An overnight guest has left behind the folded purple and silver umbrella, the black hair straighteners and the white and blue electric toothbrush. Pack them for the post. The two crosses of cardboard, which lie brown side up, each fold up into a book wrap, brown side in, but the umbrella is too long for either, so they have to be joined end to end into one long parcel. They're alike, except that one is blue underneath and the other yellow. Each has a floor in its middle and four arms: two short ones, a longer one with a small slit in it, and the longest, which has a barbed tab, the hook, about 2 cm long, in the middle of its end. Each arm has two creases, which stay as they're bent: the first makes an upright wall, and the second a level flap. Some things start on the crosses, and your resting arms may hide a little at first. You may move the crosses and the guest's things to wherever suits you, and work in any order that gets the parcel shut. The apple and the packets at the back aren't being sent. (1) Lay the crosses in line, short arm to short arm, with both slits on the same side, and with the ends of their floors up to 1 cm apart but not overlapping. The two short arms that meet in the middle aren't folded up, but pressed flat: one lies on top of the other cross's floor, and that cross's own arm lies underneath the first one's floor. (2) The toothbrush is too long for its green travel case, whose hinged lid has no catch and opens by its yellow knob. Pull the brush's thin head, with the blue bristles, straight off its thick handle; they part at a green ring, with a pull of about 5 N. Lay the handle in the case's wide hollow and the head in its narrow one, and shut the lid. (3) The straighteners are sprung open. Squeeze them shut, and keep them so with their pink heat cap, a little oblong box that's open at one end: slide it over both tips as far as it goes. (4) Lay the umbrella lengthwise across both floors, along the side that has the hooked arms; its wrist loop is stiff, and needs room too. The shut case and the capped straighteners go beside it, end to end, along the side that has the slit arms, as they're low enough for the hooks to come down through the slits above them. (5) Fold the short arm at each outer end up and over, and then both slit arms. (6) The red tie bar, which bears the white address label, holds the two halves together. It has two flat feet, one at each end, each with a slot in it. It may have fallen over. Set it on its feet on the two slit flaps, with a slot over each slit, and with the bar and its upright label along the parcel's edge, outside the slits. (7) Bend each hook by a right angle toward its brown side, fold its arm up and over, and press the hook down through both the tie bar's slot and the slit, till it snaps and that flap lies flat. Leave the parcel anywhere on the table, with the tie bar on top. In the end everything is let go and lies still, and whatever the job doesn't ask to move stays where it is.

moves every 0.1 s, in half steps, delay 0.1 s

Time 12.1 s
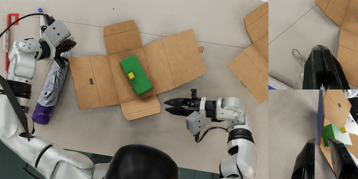C578 R522720287407536512481428567020e564694245 L457714331557569544561499421000e431679268

L505494503
L505494503
L505494503
L503496501
hold
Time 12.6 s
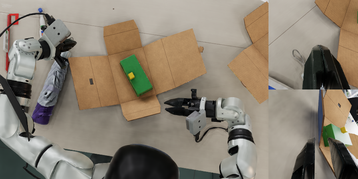C578 R522720287407536512481428567020e564694245 L457713332558569544561499421000e431679268

hold
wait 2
R503500501500502500500e501500497
R508498504497508503500e504504492
R514494510494516508500e506506485
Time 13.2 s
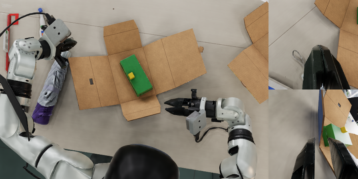C578 R523720287407536512482429568020e564694244 L458713332558569544561499421000e431679268

R524490515490526514500e509510476
R535484522487534517500e511512469
R548480524484542522500e514512460
R561476526480546523500e516510453
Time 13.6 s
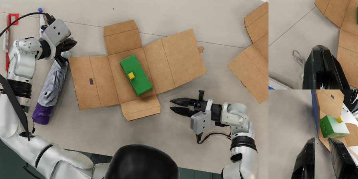C578 R527720289408531524497434575020e566696239 L458713332558569544561499421000e431679268

R575476522479550526500e516510446
R585474516477554527500e516508440
R597474506475556525500e517504431
R607472498475556525500e516498427
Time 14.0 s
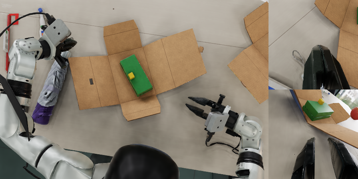C578 R540719290415524547530448580020e569698229 L458713332558569544561499421000e431679268

R610468489476556523500e514492428
R611466478475554521500e512486427
R607462467476550516500e509480425
R601458460475546514500e506474430
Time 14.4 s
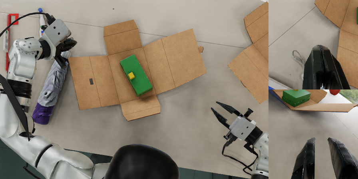C578 R559716287432526568560467573020e571696216 L458713332558569544561499421000e431679268

R590456453476542510500e505470433
R576454450475536508500e504464435
R561454448475532506500e501460441
R549454450474528504500e501458447
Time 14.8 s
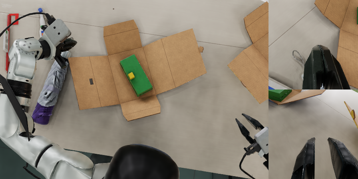C578 R574711277448535578578483560020e572691204 L458713332558569544561499421000e431679268

R535458453475522502500e499458454
R525460456477518499500e500458462
R515466461477514499500e498460467
R508470466478512499500e498464473
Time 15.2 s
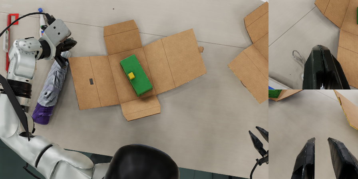C578 R579706269458548577586494551020e572684196 L458713332558569544561499421000e431679268

R503474472480510498500e498468480
R501480477484508497500e499472484
R501484483489506497500e498478488
R503490489493504498500e499486492
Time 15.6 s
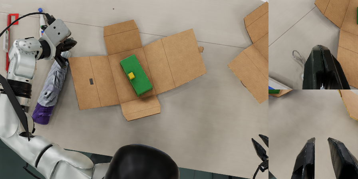C578 R579703264462557573588499547020e571679193 L458713332558569544561499421000e431679268

R504492492e499492496
R505496496
R503496497
R503498497
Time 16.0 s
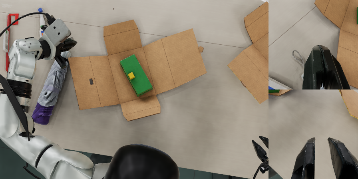C578 R579702263462559572588500547020e571678192 L458713332558569544561499421000e431679268

R503496497
R504498499
hold
hold
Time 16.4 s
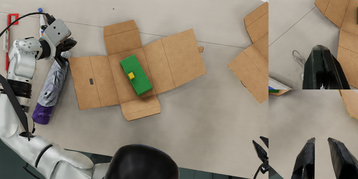C578 R579702263463559572589499546020e571677192 L458713332558569544561499421000e431680268

hold
L501526497
L501552496
L502550493
L502530493
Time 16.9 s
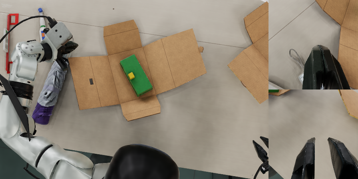C578 R580702263463559572589500546020e571677192 L458718331558569543561499421000e431681267

L502510474503508501500
L507502458504518499500
L508496436503532497500
L512490427503540497500
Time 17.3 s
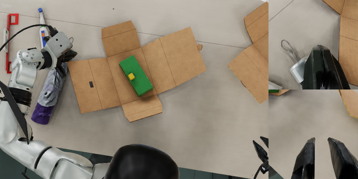C578 R580702263463559572589500546020e571677192 L457722325558571540556500417000e429682263

L511486450505530496500
L513484451504532494500
L513488443504538494500
L510494427501546497500
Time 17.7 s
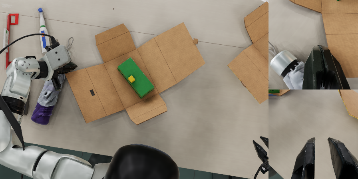C578 R580702263463559572589499546020e571677192 L457721314565570528539500408000e426680258

L514492428503548497500
L518494427503544497500
L520496420501538497500
L520494434503528497500
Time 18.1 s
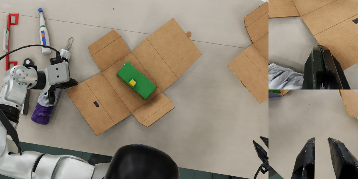C578 R580702263463559572589499546020e571677192 L459721301571570510514499401000e424678253

L526492439503526497500
L531492435503526497500
L526496439501522497500
L532496439503522497500
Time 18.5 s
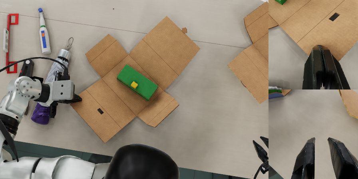C578 R580702263463559572589499546020e571677192 L463721289572570498498499400000e422676247

L538496437504524499500
L535498440502522499500
L538498443501528497500
L542500442501534497500
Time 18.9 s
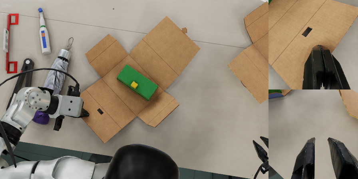C578 R580702263463559572589499546020e571677192 L468720279570570488483500401000e421675244

L546502436499542498500
L544504437497544499500
L541504444496544499500
L538506449494544500500
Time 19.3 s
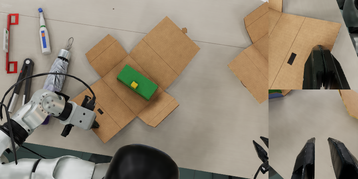C578 R580702263463559572589499546020e571677192 L476720270565570472459503409000e422674247

L536506450494544500500
L535508446490542501500
L515506455488526502500
L495502466486512502500
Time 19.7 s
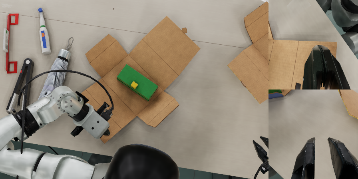C578 R580702263463559572589499546020e571677192 L483719265556571458436505423000e424673255

L482472477488504502500
L489436491495502497500
L497444497
L509464503501500491500
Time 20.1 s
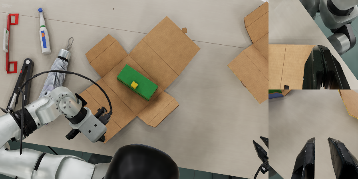C578 R580702263463559572589499546020e571677192 L480715261551571452433498426000e424669255

L508486506502498493500
L503496497
L501498496497498497500
L501500496
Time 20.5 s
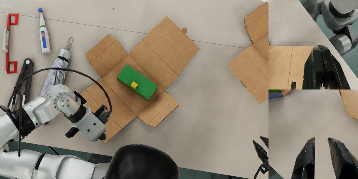C578 R580702263463559572589499546020e571677192 L481712262553571453433502426000e424668255

hold
hold
hold
hold
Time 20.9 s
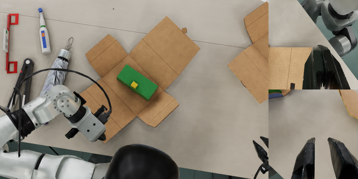C578 R580702263463559572589499546020e571678192 L481712262554570452433501426000e423668254

hold
R482502504505488490500 L488496515499484498500
R467506509510478480500 L476492529499470496500
R453510511514468472500 L468486542501458496500
R449514513516468472500 L466484549506458498500
R447512513516466472500 L464484550506458498500
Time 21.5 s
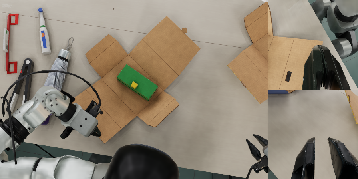C578 R575703264460559571582488556020e571679191 L477711266564567461448500415000e422672247

R447512513516466472500 L464484550503458497500e496494468
R447512513516466472500 L463484548503458497500e497488472
R447512513516466472500 L465482547503458497500
R447512511516466472500 L466480551506456494500
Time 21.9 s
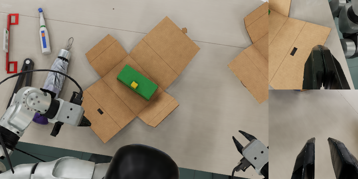C578 R566704267457559568566470569020e571681192 L470709273572566478471500404000e421673241

R445512512516466472500 L464482550504456494500
R445514512516466472500 L463484548503456495500
R445514512516466472500 L463484546501456497500e499488484
R447514511516466472505 L463484546501456497500e499486484
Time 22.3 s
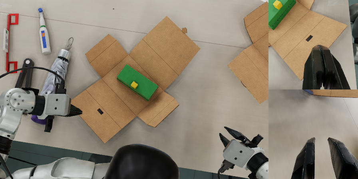C578 R558706269454561565546453576020e571682194 L464707280578563498496502400000e421674237

R444514510516466472505 L461482549503456495500
R444514510516466472500 L462480551504456494500
R444514510516466472500 L461484547503454495500
R446514509514466472500 L461484547501454497500
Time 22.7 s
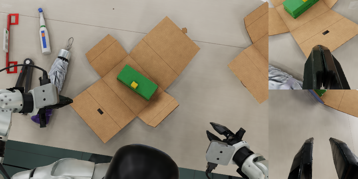C578 R549708271452562562522440577024e573682197 L458705287577561518522502402000e421672234

R446516507514466472500 L461484547501454497500
R444516508514466472500 L458482545501454496500
R444516508514466472500 L456484546501454496500
R446516507514466472500 L470488531501470497500
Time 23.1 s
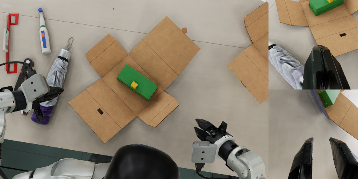C578 R541709274451565558496431573024e575683203 L452702295571559538547500411000e421672233

R447518505514466472500 L484492516502486499500
R462516500507478483500 L494494506
R466514499506480485500 L495496504
R467512502506480485500 L495496504
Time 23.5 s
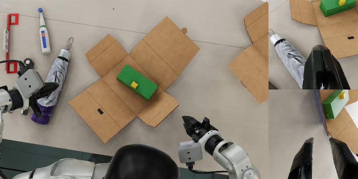C578 R534711275451568555474428565024e577685209 L450702297569558544554499416000e421672233

R464508506510478484500 L497496503
R475510500505486490500 L497496503
R478510499505488490500 L499498503
R479506501505488490500 L498498501
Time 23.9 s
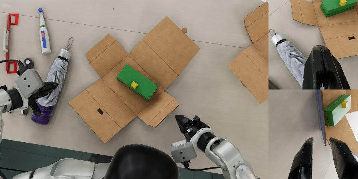C578 R529712276451569553463428559024e577687214 L449701297568558545555500416000e421672233

R475502502507486489500
R477504501505486490500
R477504501506486492500
R479504501506488492500
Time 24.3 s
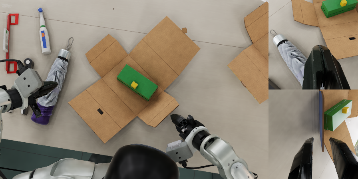C578 R527713277452570552455429554024e576688217 L449701298568558545555501416000e421672233

R485504499503492495500
R489502499e494514506
R491500499e494512502
R494496500
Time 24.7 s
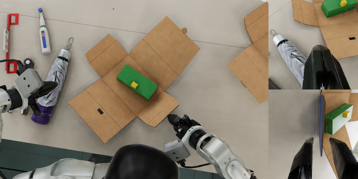C578 R525713277452571551452430552024e576689218 L449701298568558545555501416000e421672233

hold
R496498501
R496498501
R496498499
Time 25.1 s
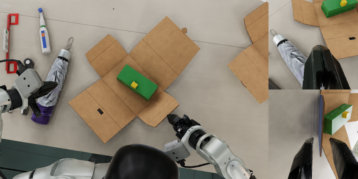C578 R525713277452571551451430552024e575690218 L449701298568558545555501416000e421672233

hold
hold
hold
hold
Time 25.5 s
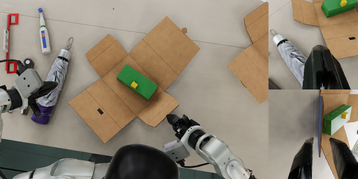C578 R524713277452571551451430551024e575691219 L449701298568558545555501416000e421672233

hold
R491512511503500501500
R484524522505500503500
R482532527
R487534523
R487528519
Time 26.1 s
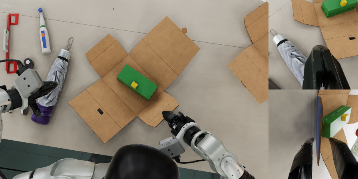C578 R521716280450569553452428549024e573694221 L449701298568558545555501416000e421672233

R493518511
R495514510
R495512510
R493514511
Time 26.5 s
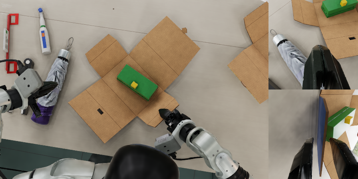C578 R519720282451569552451428549024e571696223 L449701298568558545555501416000e421672233

R493514511
R493514511
R493512511
R498508507501502502476
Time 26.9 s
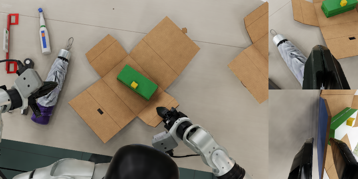C578 R518722284451569552451428549024e570698225 L449701298568558545555501416000e421672233

R499504504501502502476
R501500502500500500488
hold
hold
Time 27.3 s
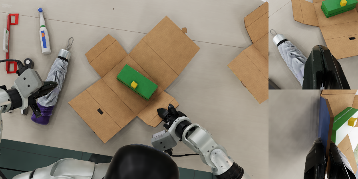C578 R518722284451569553451428550003e570698225 L449701298568558545555501416000e421672233

hold
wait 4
R506496498500490500498
R509492495500480500498
R512492492500466500498
